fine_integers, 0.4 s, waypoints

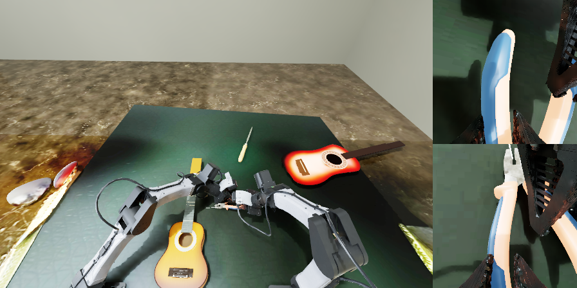R 316 -181 61, 18 52 -83, 98 -3 19, 17. L 362 -143 43, -10 -81 -58, -96 -8 28, 21. Camera -77 -66 857, 70 1 -71, 2 -100 1
31642,-18110,6080,-19515,-19919,-7581,1691,36175,-14318,4253,17664,-14095,6070,2094

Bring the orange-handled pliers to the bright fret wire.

32375,-17856,6743,-19596,-19965,-8064,0,37777,-13512,4983,19086,-12472,6287,0
